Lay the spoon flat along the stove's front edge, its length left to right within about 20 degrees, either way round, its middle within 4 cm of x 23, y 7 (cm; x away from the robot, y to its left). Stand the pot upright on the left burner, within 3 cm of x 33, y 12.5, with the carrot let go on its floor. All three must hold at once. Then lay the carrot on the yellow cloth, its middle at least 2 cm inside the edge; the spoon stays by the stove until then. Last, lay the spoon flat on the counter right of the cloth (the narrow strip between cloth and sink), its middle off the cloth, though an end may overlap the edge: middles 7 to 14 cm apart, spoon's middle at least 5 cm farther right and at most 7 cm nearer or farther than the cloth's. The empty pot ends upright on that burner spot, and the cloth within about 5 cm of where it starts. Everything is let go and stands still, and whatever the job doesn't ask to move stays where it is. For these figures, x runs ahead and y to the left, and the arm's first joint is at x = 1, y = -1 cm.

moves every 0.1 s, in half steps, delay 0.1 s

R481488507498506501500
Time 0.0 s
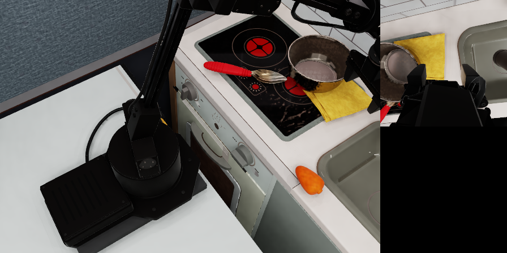C555 R575622355511598514461492592054

R464474509497512502500
R447476524497516502491
R438486529493518504491
R434494529494518506495
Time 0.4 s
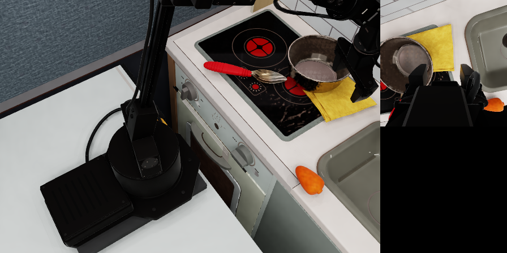C555 R566619360510599512474491596047

R458496520497510502500
R460496519496510500500
R448498521495518503500
R436498530493518504500
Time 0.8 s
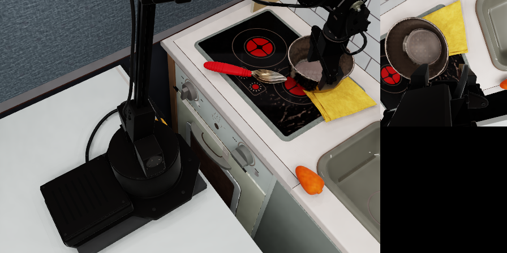C555 R555618365507599509487492599046

R461498520496508500500
R460500519497508502500
R447500524495518503500
R436498530493518504500
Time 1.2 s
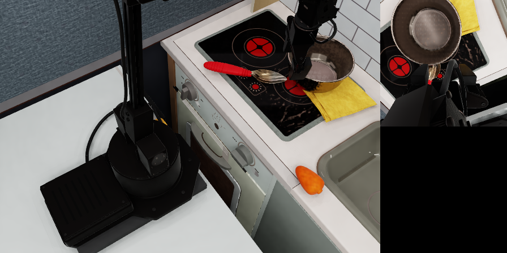C555 R545619370505600507500493600046

R456498521495508503500
R459500517495510503500
R449504523495518503500
R438504529495516503500
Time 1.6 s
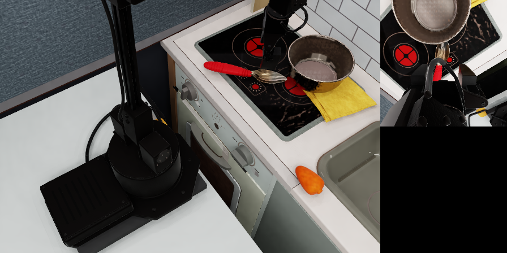C555 R535619376502600505513495599046

R458502520495508503500
R472516512496504500500
R479528508496508500500
R479530508497506502500
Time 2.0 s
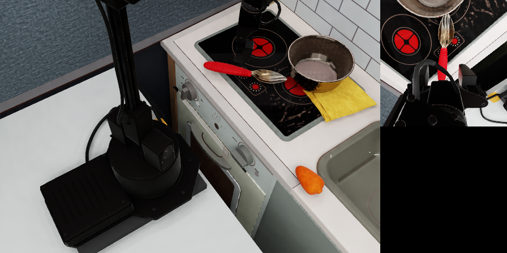C555 R526621379500600503520497598046

R486526508
R490526503496504500500
R492520502
R497518499
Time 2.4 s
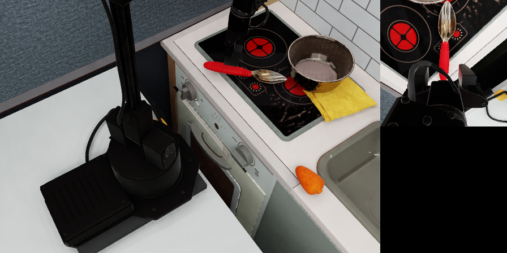C555 R524624381499600502522498598046

R502520499
R503522498
R503520498
R502518496
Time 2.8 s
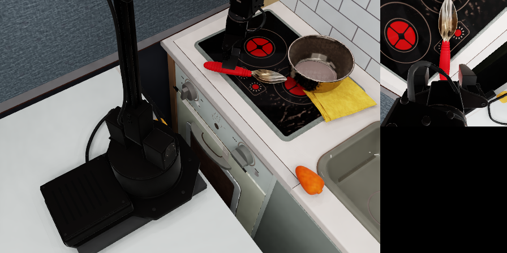C555 R523627381499600502522498598046

R502514496
R505508497
R505506497
R505504497
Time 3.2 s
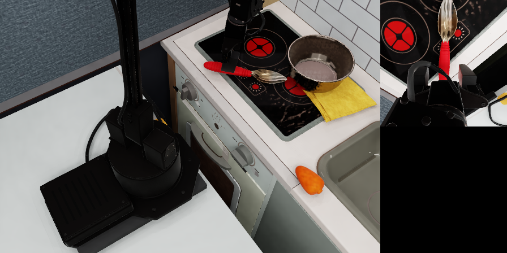C555 R523628381499600502522499598046

R505506497
R505506497
R502504499
hold
hold
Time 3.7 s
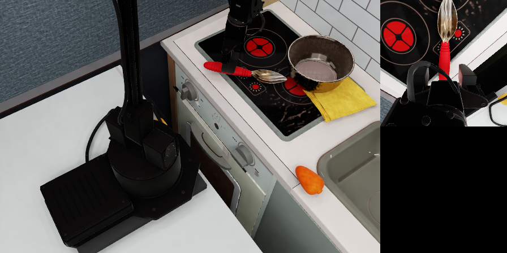C555 R523629381499600501522499597046

hold
R506516499
R510532497
R507538496
R504534495
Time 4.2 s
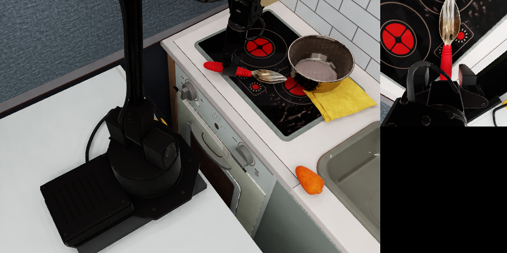C555 R524634381500600502523498597046

R503524494
R501518495
R501510497500500500460
R502504499500500500460
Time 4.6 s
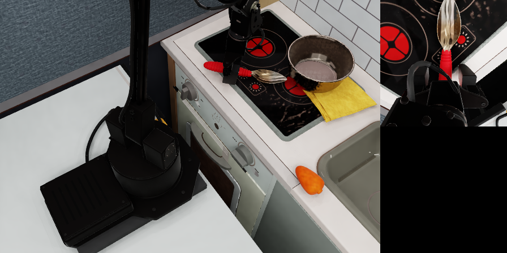C555 R525637381500600502523499597033

R502502499500500500474
R501502497500498500488
R499502498500498500488
R499502498498500501488
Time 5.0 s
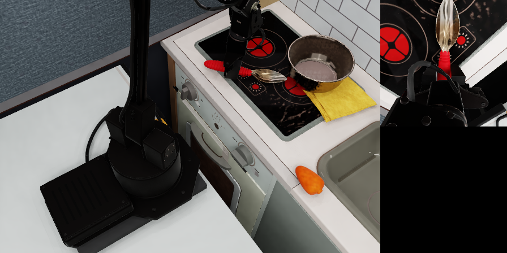C555 R525637381500600502523498597019

R490480494
R480458489
R476452491
R485452497
R490470499
R493484500
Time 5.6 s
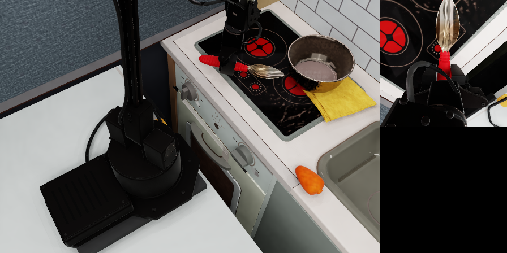C555 R522631379499600501523499597019

R496492500
R496492500
R497492499
R498492501
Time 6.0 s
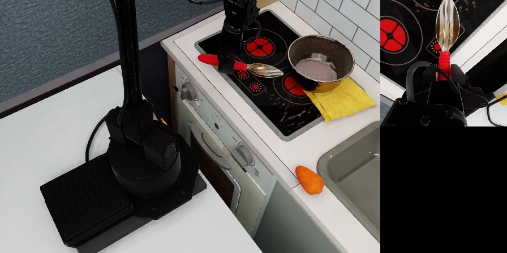C555 R521630378499600501523499597019

R498494501
R498496501
hold
hold
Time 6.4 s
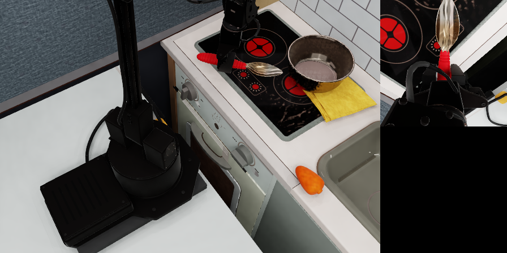C555 R521630378499600501523499597019

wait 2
R503502498500508500490
R504502495500516500490
R510504494502528499490
R512506493502536499490
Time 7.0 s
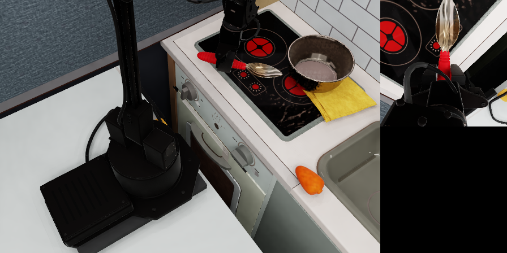C555 R521630378499600501533500594019

R513508490501538502490
R516508491500538500490
R516510491502538499490
R515512489502538499490
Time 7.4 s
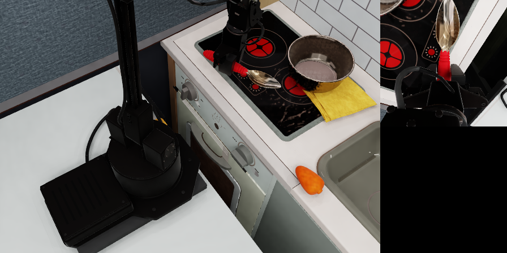C555 R523630377499600501556499583019

R515514489500540500490
R515516489500538500490
R515520489501534502490
R513520490501530502490
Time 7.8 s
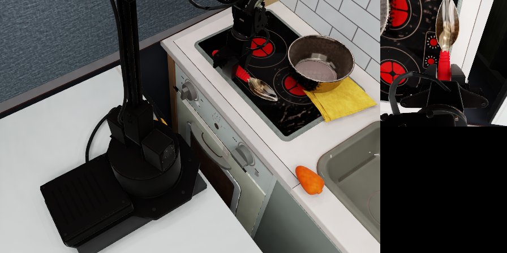C555 R525632375500600501575499566019

R510516494500522500490
R505518497500510500490
R503520498
R502522496501504502490
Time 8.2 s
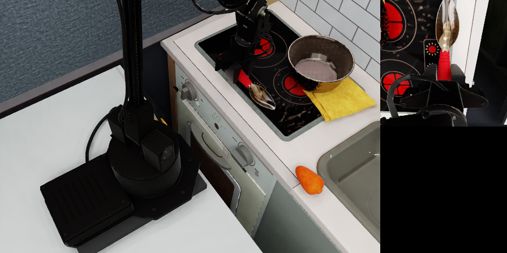C555 R526634375500600501580499559019

R504522495
R504516495
R502512496500504500515
R501508497500504500515
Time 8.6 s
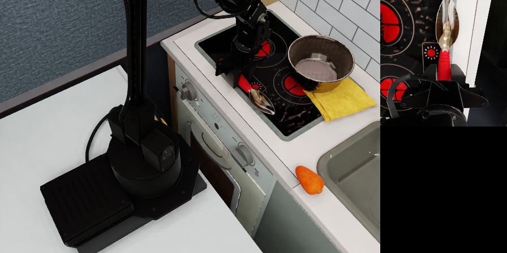C555 R527636374500600501581499559021

R501506497500502500512
R502506499
R502506499
R502504499
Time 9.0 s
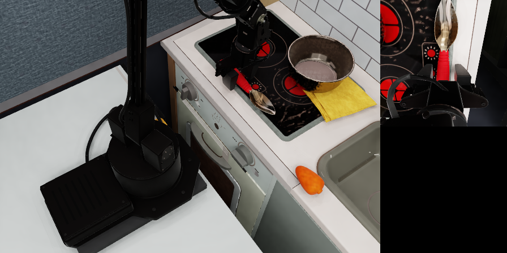C555 R527637374500600501581499559033

hold
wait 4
R500470500
R499442498
R515430470502502499521
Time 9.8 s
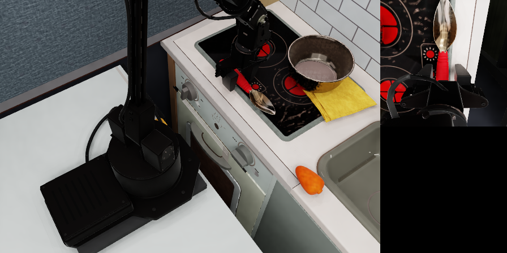C555 R526634373498600499582502558033

R531432442503504498521
R542458429503506498512
R538482430503506498500
R531498429
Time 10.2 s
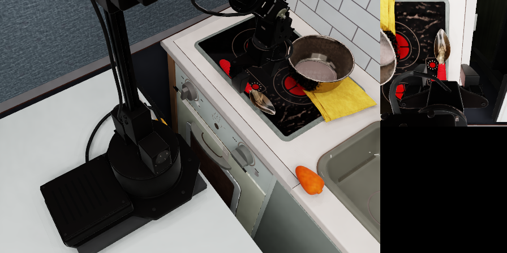C555 R533626361499600501583500555053

R521498453
R523498452499504498500
R529498442
R533500430501504497500
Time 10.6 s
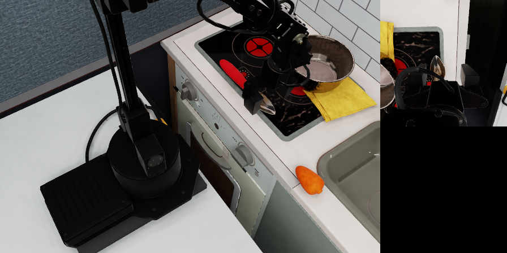C555 R538627351498600501584501554053

R523500452
R523500452500504500500
R529502442
R533504430499504498500
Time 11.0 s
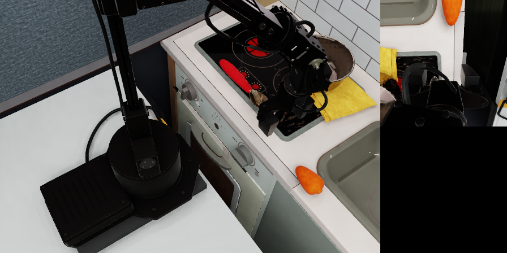C555 R542627340499600502585500553053

R526502450
R527500459499504498500
R525500460
R524500458
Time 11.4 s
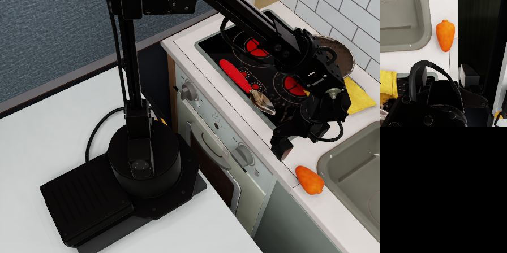C555 R546628331499600502587500550053

R519500466
R516498472
R513498479
R512498484499500498500
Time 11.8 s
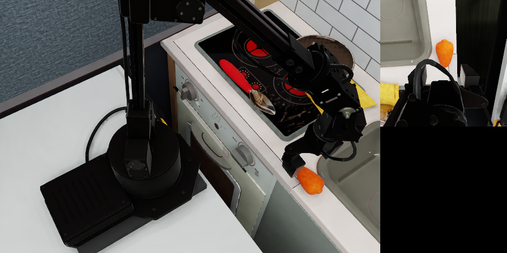C555 R549628325500600502587499549053

R510498485
R511496487
R512496484
R512498484
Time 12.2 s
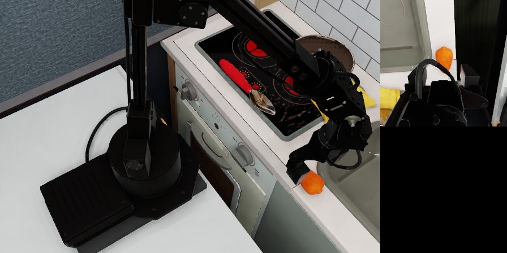C555 R551629323500600502587499549053

R509498488
R507496496
R506496499
R504496500
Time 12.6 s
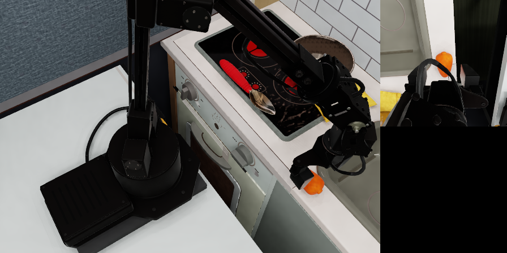C555 R551629321500600502588499548053

R504496500
R504496500
R503496501
hold
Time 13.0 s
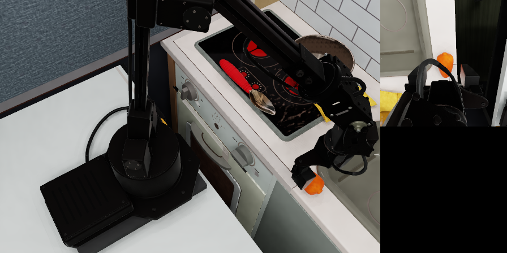C555 R552628321501600501587499549053

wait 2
R501504502501490502500
R502508503501482502500
R505516504500480500500
R506520506500478500500
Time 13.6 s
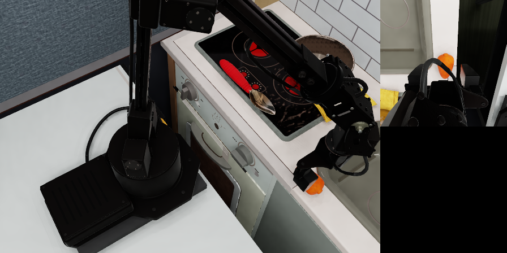C555 R552629321499600501582500557053

R503534505500484500500
R504544507501492497500
R499540505
R497528506
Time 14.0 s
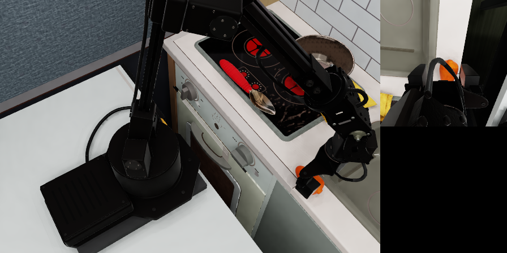C555 R554635321501600501577498564053

R496516505501500502463
R496508505501500502463
R497506502500502500476
R499504503500500500487
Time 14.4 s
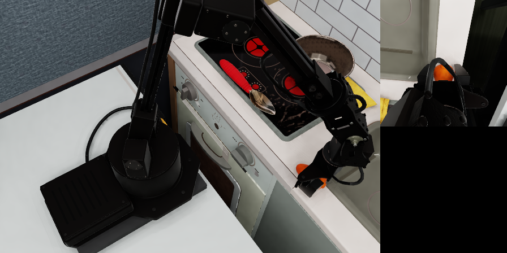C555 R554637321500600501577499564030

R498504504500500500487
R498504504502502499488
R499468503
R501432502
R505422501
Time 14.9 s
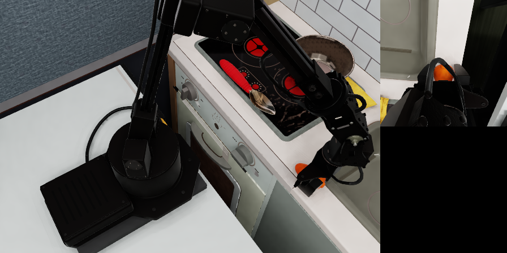C555 R551634322496600501577502564030

R512426500499500494490
R507456500
R506480499
R503492501
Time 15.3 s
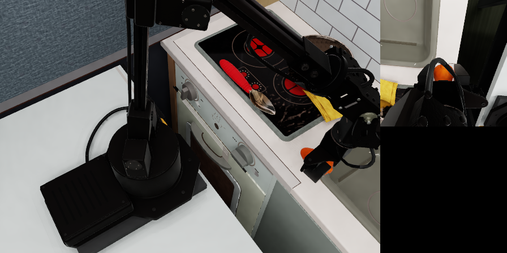C555 R553626322499600501577500564030

R503490501
R503490501
R503492501
R502494499
R500496500
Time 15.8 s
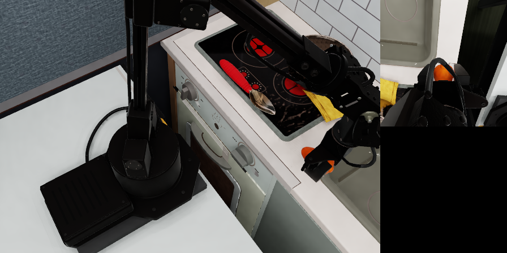C555 R553625322499600501577500564030

hold
hold
hold
R504494523
R509488548
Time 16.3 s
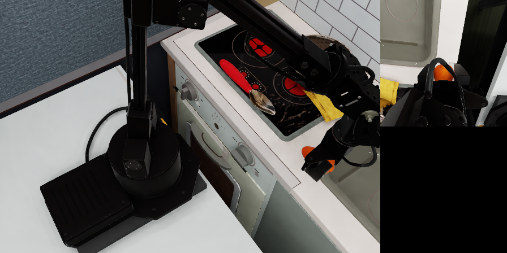C555 R553624323499600501577500563030

R514484568500500500490
R513486574
R512486572
R512488572500500500490
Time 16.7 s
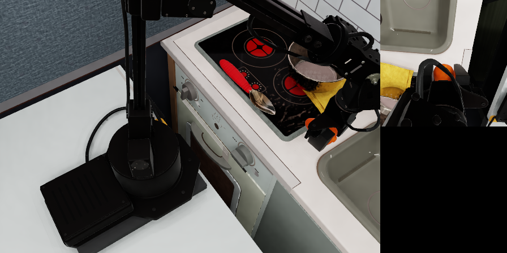C555 R556621336500600501578500563030

R512488572
R512488572
R510492573499500503490
R511494575
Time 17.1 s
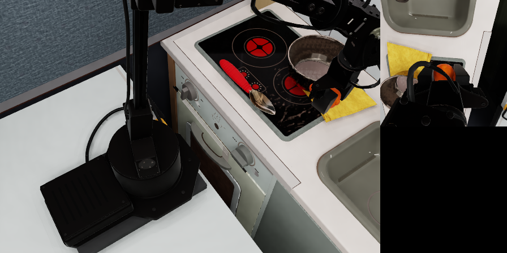C555 R559616350501600501579498561030

R509494571499500503490
R510498573
R511498575499500503490
R510502573499500503490
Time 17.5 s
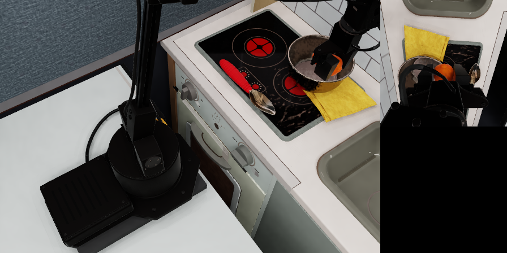C555 R561613364501600501580498560030

R508528562
R505554553
R503560542499502503490
R502556524
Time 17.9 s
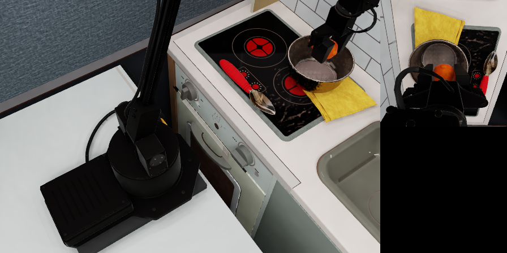C555 R562619374500600500580500560030

R502550511
R499544503
R498540501
R496536500
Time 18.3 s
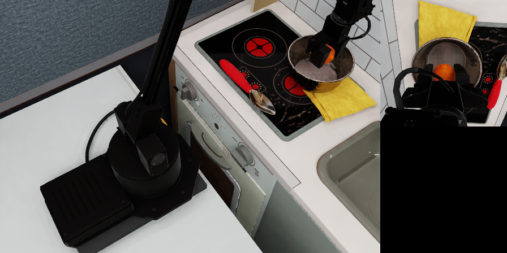C555 R564625376502600502580497560030

R495528499
R496524500
R497526499
R497528499
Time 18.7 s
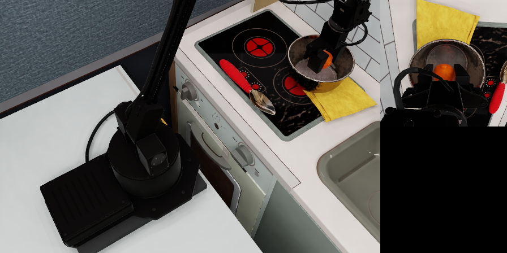C555 R564628376502600502580497560030

R496530500
R497524499
R495520499499502503515
R495514499499502503515
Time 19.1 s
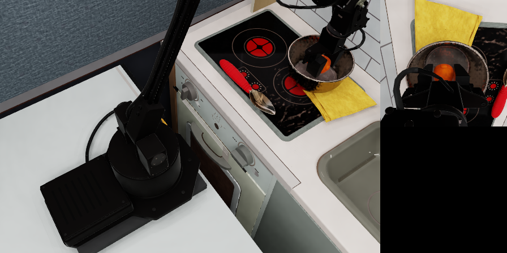C555 R564630376502600501580498560032

R495514499499500503511
R496514500
R496512500
R497510499
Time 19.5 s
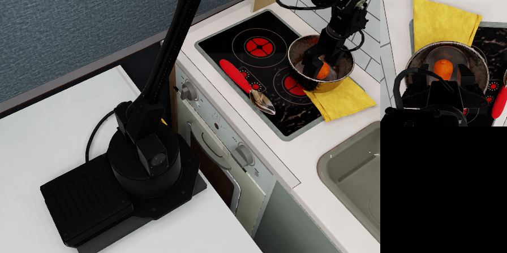C555 R563631376501600501580499560043

R499504498
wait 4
R502478499
R502454499
R488430491505504497500
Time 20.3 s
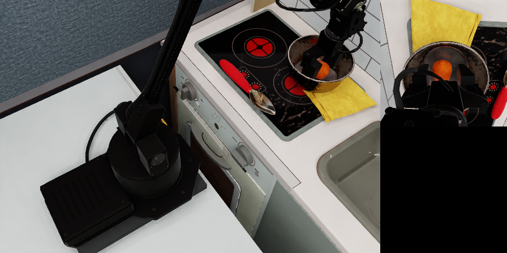C555 R562631375498600499580502560043

R476412482508508491500
R469432479510508490493
R468468477508506493493
R475488480506506494495
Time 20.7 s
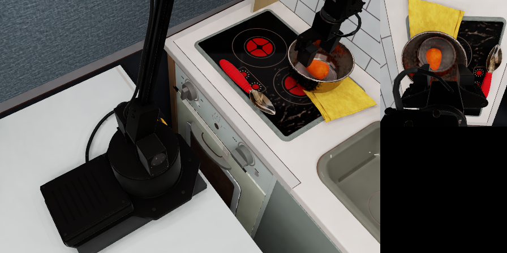C555 R556620373503600505582495558037

R484488484506506494500
R488488486504506495500
R491490489504506495500
R491490489504504495500
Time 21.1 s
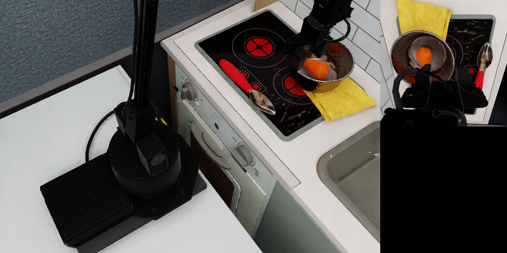C555 R553620371505600508583492555036

R491490489504504495500
R490492490504504495500
R492492491504504495500
R496492493
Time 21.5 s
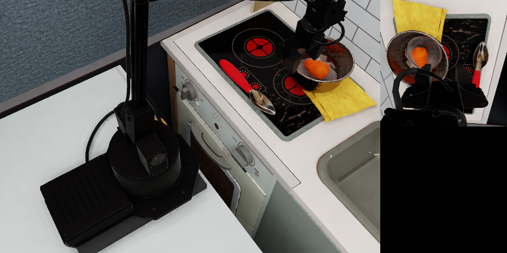C555 R551619369507599509583489554036

R501492495
R502494496
R503494498
R503494498
R503492498
R502494499
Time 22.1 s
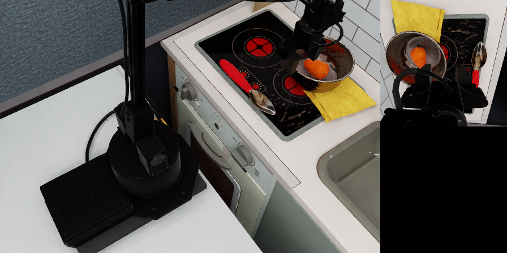C555 R551619369508599510584488553036

hold
hold
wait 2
R501520502
R499540503
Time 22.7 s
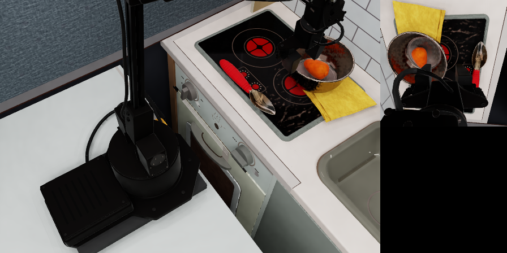C555 R551619369510599511584486553036

R497548502
R495548503
R495538503
R495528503
